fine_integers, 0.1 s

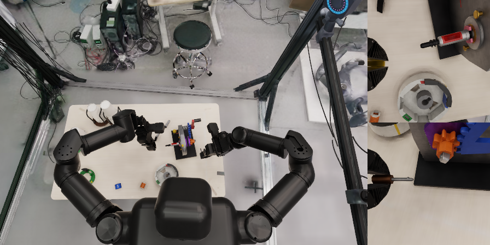R 336 -110 77, -8 38 -92, 21 -90 -39, 13. L 376 173 106, -31 -26 -91, -95 11 29, 8. Camera 48 -5 1288, 38 0 -93, 0 -100 -1
33622,-10987,7738,-27214,-3117,543,1255,37603,17278,10619,18568,-19960,-344,774

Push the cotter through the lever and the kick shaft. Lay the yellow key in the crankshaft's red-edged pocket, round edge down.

37069,-11696,9480,-26469,-2835,440,0,39215,14145,12356,19026,-19134,-622,0
